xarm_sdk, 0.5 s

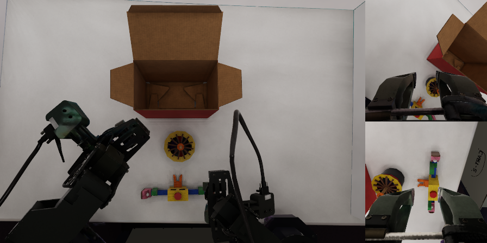R 157 -79 177, 4 17 -99, -100 -3 -4, 36. L 307 121 297, 34 5 -94, 58 -80 16, 35. Camera 298 -4 854, 7 -1 -100, -1 -100 1
right.set_servo_cartesian([156.9, -78.6, 177.0, -177.6, 9.6, -87.7])
right.set_gripper_position(469)
left.set_servo_cartesian([307.0, 120.5, 296.8, 170.0, -17.5, 39.0])
left.set_gripper_position(452)

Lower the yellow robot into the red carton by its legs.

right.set_servo_cartesian([147.1, -72.7, 103.1, -180.0, 8.1, -89.7])
right.set_gripper_position(485)
left.set_servo_cartesian([255.3, 110.3, 275.7, 169.2, -9.3, 54.9])
left.set_gripper_position(512)
